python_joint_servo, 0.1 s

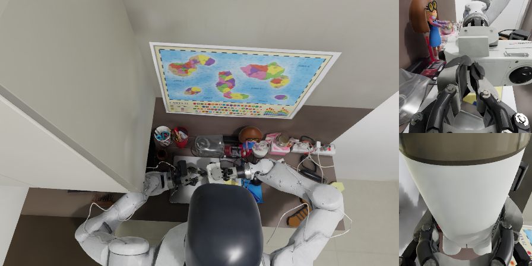R joints 3 -47 -36 -87 -99 35 -50, 348 -19 160, -20 97 -9, -1 9 100, 77. L joints 68 -46 -43 -100 58 -36 21, 354 18 176, 23 -97 9, -97 -23 2, 0. Camera 68 41 1277, 41 1 -91, 6 -100 1
right.servo_j([0.052, -0.828, -0.636, -1.510, -1.735, 0.602, -0.879])
right.gripper.move(0.077)
left.servo_j([1.180, -0.804, -0.750, -1.740, 1.011, -0.623, 0.373])
left.gripper.move(0.000)

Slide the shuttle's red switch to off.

right.servo_j([0.053, -0.829, -0.634, -1.509, -1.733, 0.602, -0.884])
right.gripper.move(0.036)
left.servo_j([1.182, -0.811, -0.744, -1.726, 1.024, -0.627, 0.385])
